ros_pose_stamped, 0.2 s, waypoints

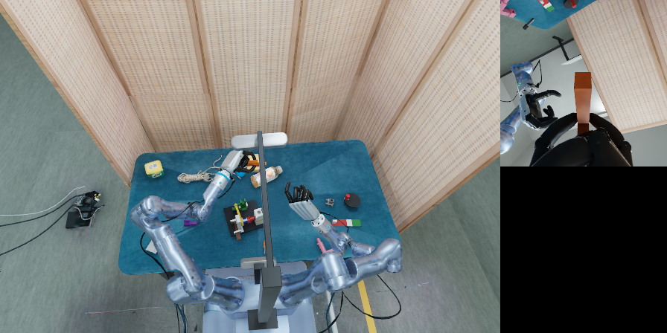R 349 -164 422, 93 29 -21, -10 77 63, 64, tips -38 91 124, -52 139 137, -52 87 95, -55 85 65, -70 83 53. L 469 -14 411, -12 -97 -20, 90 -20 40, 11, tips 18 102 109, 43 108 134, 38 76 82, 48 74 63, 62 70 51. Camera -181 36 1406, 54 -2 -84, -6 -100 -1
right_pose: {position: {x: 0.3487, y: -0.1641, z: 0.4225}, orientation: {x: 0.154, y: 0.762, z: 0.304, w: 0.550}}
right_gripper: {position: 0.0638}
right_thumb: {thumb_x: -0.0377, thumb_y: 0.0906, thumb_z: 0.1240}
right_index: {index_x: -0.0523, index_y: 0.1391, index_z: 0.1372}
right_middle: {middle_x: -0.0524, middle_y: 0.0868, middle_z: 0.0949}
right_ring: {ring_x: -0.0551, ring_y: 0.0846, ring_z: 0.0648}
right_little: {little_x: -0.0704, little_y: 0.0827, little_z: 0.0531}
left_pose: {position: {x: 0.4688, y: -0.0138, z: 0.4114}, orientation: {x: 0.675, y: 0.381, z: -0.378, w: 0.506}}
left_gripper: {position: 0.0114}
left_thumb: {thumb_x: 0.0183, thumb_y: 0.1021, thumb_z: 0.1093}
left_index: {index_x: 0.0429, index_y: 0.1084, index_z: 0.1340}
left_middle: {middle_x: 0.0382, middle_y: 0.0758, middle_z: 0.0824}
left_ring: {ring_x: 0.0483, ring_y: 0.0745, ring_z: 0.0632}
left_little: {little_x: 0.0624, little_y: 0.0703, little_z: 0.0512}

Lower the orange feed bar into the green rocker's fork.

right_pose: {position: {x: 0.3481, y: -0.1641, z: 0.4212}, orientation: {x: 0.148, y: 0.765, z: 0.303, w: 0.549}}
right_gripper: {position: 0.0666}
right_thumb: {thumb_x: -0.0374, thumb_y: 0.0912, thumb_z: 0.1233}
right_index: {index_x: -0.0523, index_y: 0.1390, index_z: 0.1372}
left_pose: {position: {x: 0.4675, y: -0.0136, z: 0.4092}, orientation: {x: 0.675, y: 0.382, z: -0.377, w: 0.507}}
left_gripper: {position: 0.0000}
left_thumb: {thumb_x: 0.0183, thumb_y: 0.1021, thumb_z: 0.1094}
left_index: {index_x: 0.0428, index_y: 0.1083, index_z: 0.1340}
left_little: {little_x: 0.0623, little_y: 0.0703, little_z: 0.0511}
